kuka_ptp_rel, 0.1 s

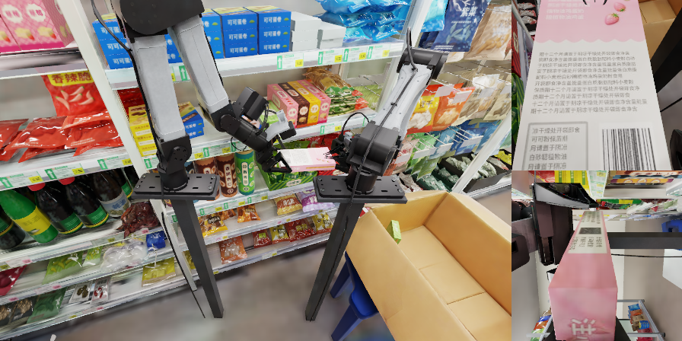R joints -37 152 52 -79 -47 -90, 138 -179 -16, -11 99 0, 0 0 -100, 18. L joints -54 91 15 32 23 21, 128 -55 -8, 7 -76 -65, -99 -10 1, 98. Camera -426 0 419, 76 4 -65, 4 -100 -2

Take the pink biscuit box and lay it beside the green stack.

R: GRIP(11.7)
L: PTP_REL {A1 -0.01, A2 0.01, A3 -0.09, A4 0.20, A5 0.03, A6 0.00}
L: GRIP(98.2)
